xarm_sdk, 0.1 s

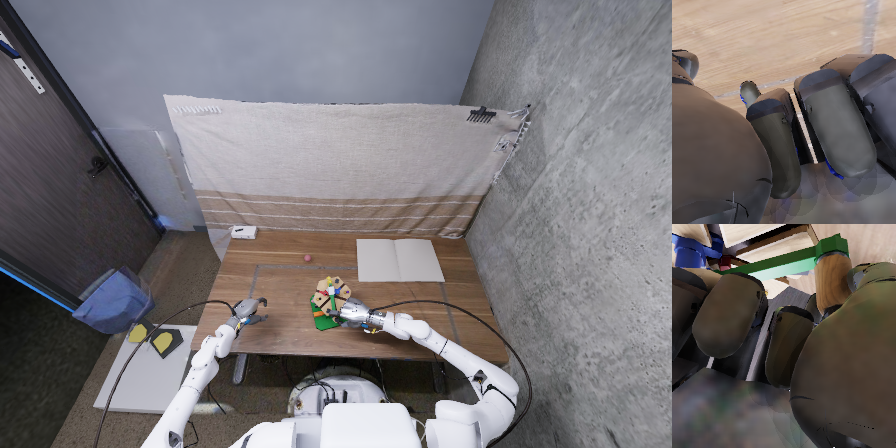R 432 49 185, 6 56 -83, -63 -62 -47, 23, tips -12 -152 234, -10 -179 234, 4 -138 136, 28 -137 128, 36 -151 114. L 493 368 141, 17 -34 -92, 97 24 9, 37, tips -57 145 222, -54 189 223, -24 140 124, -1 144 121, 16 150 113. Camera -42 73 1317, 67 -2 -74, -2 -100 1
right.set_servo_cartesian([431.9, 49.1, 185.1, -150.6, 18.2, -35.1])
right.set_gripper_position(206)
right.move_thumb(-11.9, -151.7, 233.5)
right.move_index(-10.0, -179.0, 233.9)
right.move_middle(3.7, -138.2, 136.1)
right.move_ring(28.2, -136.9, 127.7)
right.move_little(36.4, -150.8, 114.1)
left.set_servo_cartesian([492.5, 368.1, 141.3, 174.2, 21.7, 101.9])
left.set_gripper_position(332)
left.move_thumb(-56.8, 145.0, 221.7)
left.move_index(-54.0, 189.4, 222.7)
left.move_middle(-24.2, 140.1, 124.4)
left.move_ring(-0.8, 144.2, 121.4)
left.move_little(16.0, 150.4, 113.2)

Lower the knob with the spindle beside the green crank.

right.set_servo_cartesian([437.3, 33.7, 185.1, -150.6, 18.0, -35.3])
right.set_gripper_position(0)
right.move_thumb(-11.8, -151.3, 233.7)
right.move_index(-10.0, -179.3, 234.0)
right.move_middle(3.6, -138.3, 135.9)
right.move_ring(28.3, -136.8, 127.9)
right.move_little(36.3, -150.9, 114.0)
left.set_servo_cartesian([492.6, 368.2, 141.4, 174.2, 21.8, 101.9])
left.set_gripper_position(353)
left.move_thumb(-56.8, 145.2, 221.7)
left.move_index(-53.8, 189.0, 222.7)
